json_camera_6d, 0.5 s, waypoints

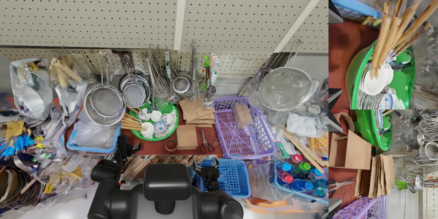R 229 281 991, -14 -71 69, 99 -13 6, 107. L -208 200 1064, 16 -37 92, 98 15 -12, 107. Camera 1172, 1 -49 -87
{"right": {"position": [0.229, 0.281, 0.991], "rotation": [-0.046, -0.696, -0.717, 0.990, -0.130, 0.063], "gripper": 0.107}, "left": {"position": [-0.208, 0.200, 1.064], "rotation": [0.093, -0.918, -0.385, 0.982, 0.148, -0.115], "gripper": 0.107}}

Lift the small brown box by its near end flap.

{"right": {"position": [0.235, 0.269, 0.987], "rotation": [0.220, -0.778, -0.588, 0.924, -0.028, 0.382], "gripper": 0.107}, "left": {"position": [-0.148, 0.248, 1.026], "rotation": [0.397, -0.721, -0.568, 0.896, 0.439, 0.068], "gripper": 0.080}}
